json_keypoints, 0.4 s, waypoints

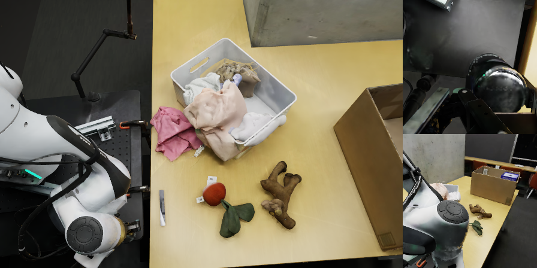R 296 -265 92, -3 18 -98, 98 17 0, 56. Camera 530 -433 1041, 3 45 -89, 100 -7 0
{"arm": {"points": [299.7, -286.0, 210.4, 258.0, -271.6, 92.4, 333.2, -258.4, 92.2]}}

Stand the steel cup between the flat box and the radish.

{"arm": {"points": [428.7, -232.5, 219.2, 406.8, -214.4, 101.2, 442.4, -208.3, 101.1]}}
